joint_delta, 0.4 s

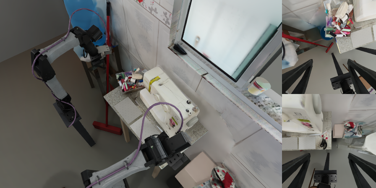R joints -14 74 89 -78 -7 -11, 276 -346 301, 46 1 -89, -2 -100 -2, 90. L joints 10 90 89 -75 11 27, 323 328 228, 26 -14 -95, -32 -95 5, 84. Camera 42 -423 1096, 32 41 -85, 78 -62 0

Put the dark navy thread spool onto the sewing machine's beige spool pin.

L474617556495534623493
